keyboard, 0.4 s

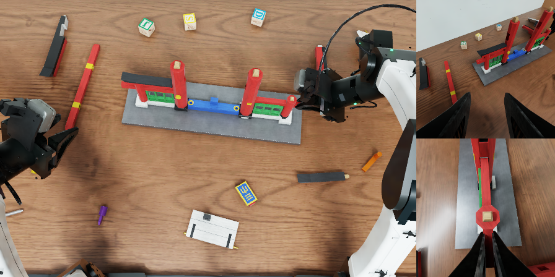R 220 793 363, -66 75 9, 12 -1 99, 10. L -253 666 259, 52 50 70, 80 0 -60, 44. Camera 885, 1 94 33, 100 -1 0

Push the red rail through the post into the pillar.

R> d10 f1 j1 x2
